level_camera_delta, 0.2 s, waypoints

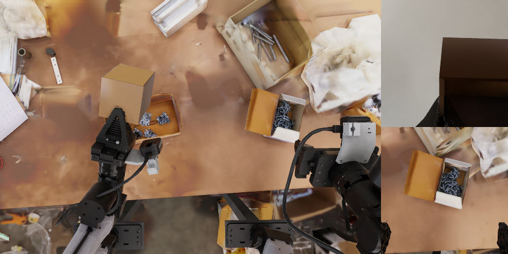R 278 550 -17, -1 87 48, 100 1 0, 94. L -129 545 50, 19 -45 87, 10 89 44, 3. Camera 857, 3 100 4, 100 -3 0

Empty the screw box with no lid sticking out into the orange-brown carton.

R500500500 L496489493507502499497
